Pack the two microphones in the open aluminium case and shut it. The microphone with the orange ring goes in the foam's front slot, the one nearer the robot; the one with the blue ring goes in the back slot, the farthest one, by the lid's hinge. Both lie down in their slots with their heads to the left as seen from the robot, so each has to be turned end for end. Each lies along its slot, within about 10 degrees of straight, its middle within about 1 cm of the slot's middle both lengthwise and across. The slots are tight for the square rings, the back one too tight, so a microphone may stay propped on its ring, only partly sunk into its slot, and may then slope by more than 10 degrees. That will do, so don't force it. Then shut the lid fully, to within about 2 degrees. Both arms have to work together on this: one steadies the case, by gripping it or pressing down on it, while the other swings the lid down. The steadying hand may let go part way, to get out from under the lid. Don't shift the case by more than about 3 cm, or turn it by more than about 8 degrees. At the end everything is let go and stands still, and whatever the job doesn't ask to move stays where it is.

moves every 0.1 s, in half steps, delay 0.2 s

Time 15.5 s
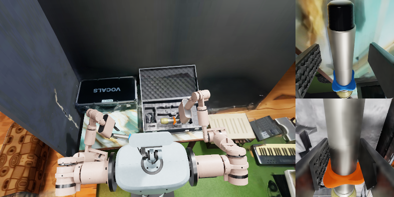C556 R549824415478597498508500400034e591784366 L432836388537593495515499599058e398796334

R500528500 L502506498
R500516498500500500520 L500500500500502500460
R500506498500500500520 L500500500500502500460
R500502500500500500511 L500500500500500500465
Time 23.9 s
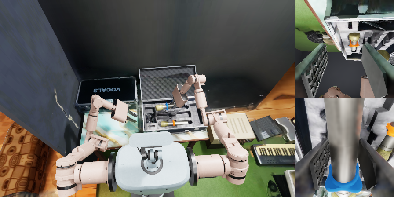C556 R542813445473596497518502402033e587759386 L469798404572569495495512599042e400782353

R505498507
hold
hold
hold
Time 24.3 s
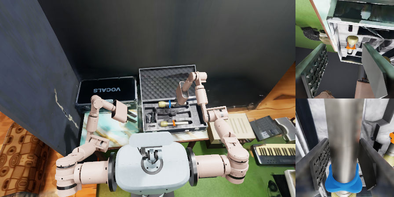C556 R546813448477597497510500401033e587755388 L469798404572570495490517598042e402784352

R498524502 L517516489
R496550504502498498490 L534532479
R496552502 L555552465
R496542500 L568564456
R498536500 L576570458e522538452
R500534498 L575572466498500500500e516530459
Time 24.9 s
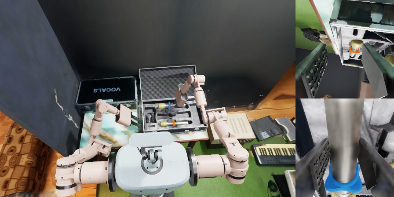C556 R545822449478597498511500401033e586757386 L479808397571570495490517598042e406788346

R500520498 L562562479
R500506498 L551550488
L541540494
L533532495e488502501
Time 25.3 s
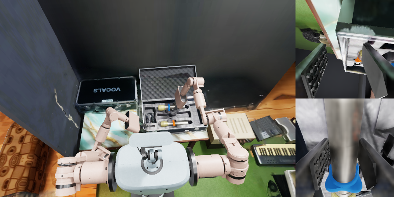C556 R545826448478597497511500401033e586759386 L492820393571570495490516598042e410794339

R500500500500500500520 L518516498e481498506
R500500500500500500520 L502504498
R500500500500500500512
hold
